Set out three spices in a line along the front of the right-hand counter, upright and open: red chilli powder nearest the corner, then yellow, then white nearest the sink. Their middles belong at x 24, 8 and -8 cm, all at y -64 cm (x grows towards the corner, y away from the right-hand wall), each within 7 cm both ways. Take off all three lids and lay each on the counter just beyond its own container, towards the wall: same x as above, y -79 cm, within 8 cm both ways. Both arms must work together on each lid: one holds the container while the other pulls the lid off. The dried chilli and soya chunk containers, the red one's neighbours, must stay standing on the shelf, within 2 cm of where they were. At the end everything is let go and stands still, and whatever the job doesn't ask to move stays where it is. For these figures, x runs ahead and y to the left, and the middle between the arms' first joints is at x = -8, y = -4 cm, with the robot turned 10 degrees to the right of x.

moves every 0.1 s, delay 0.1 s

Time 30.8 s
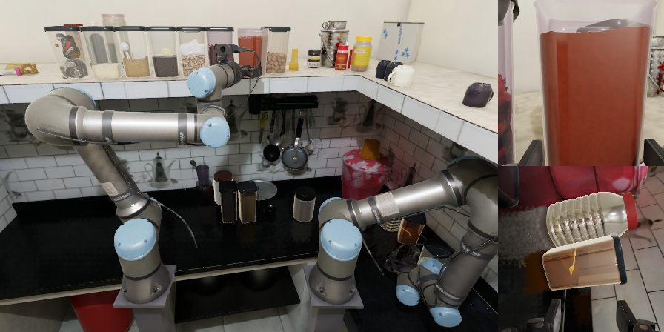C528 R685736487547511588523403500053 L502541519544497590590500456088

R496483460506496492500
R494485463505496492500
R493487467505497493500
R493489471504497494500
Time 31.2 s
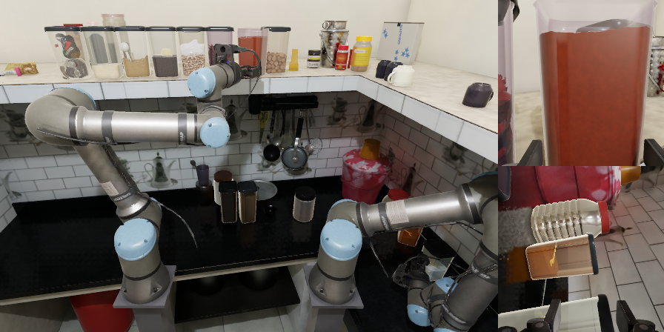C528 R684729472543500590514401494053 L502541519544497590590500456088

R493491477503498495500
R494494483502498496500
R496497490
R498499496
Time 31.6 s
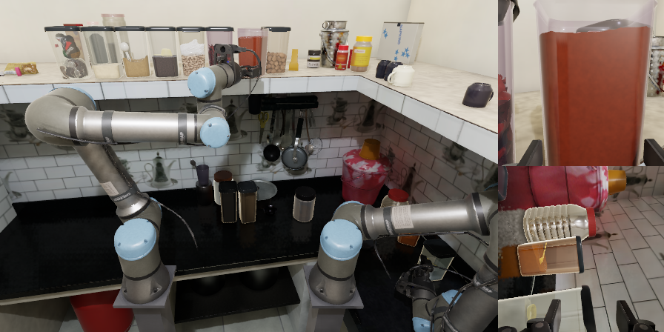C528 R682726464540494592507401490053 L502541519544497590590500456088

hold
hold
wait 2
R504501499500499499500
R515503494500494498500
